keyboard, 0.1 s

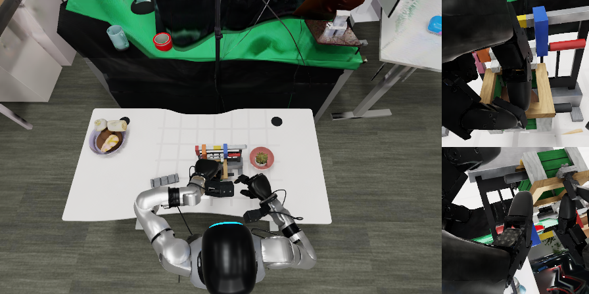R 58 921 252, -68 70 24, -45 -65 62, 41, tips -9 61 129, -1 112 127, -44 50 62. L -31 899 276, 25 96 -13, -49 2 -87, 7, tips -13 -80 123, -11 -97 122, -52 -47 58. Camera 1077, -2 91 42, 100 2 0

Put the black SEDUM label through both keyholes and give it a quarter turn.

R> z6 L> q3 x7
